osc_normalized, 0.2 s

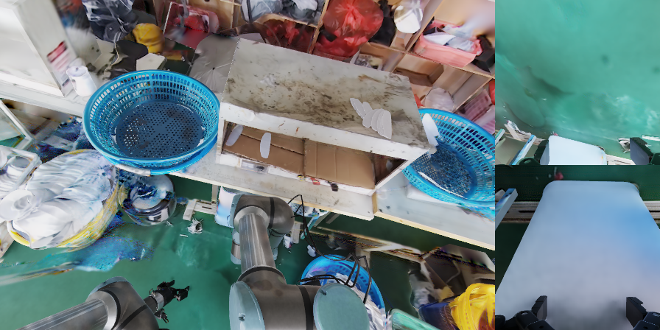R 556 -407 354, 63 -36 -69, 50 86 0, 88. L 298 12 240, 30 -61 -73, 61 71 -35, 88. Camera 62 -60 1703, 48 -29 -83, -33 -93 13

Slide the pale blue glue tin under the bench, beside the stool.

[0.012, -0.007, 0.002, -0.001, -0.004, 0.000, -1.00, 0.000, 0.000, 0.000, 0.000, 0.000, 0.000, -1.00]
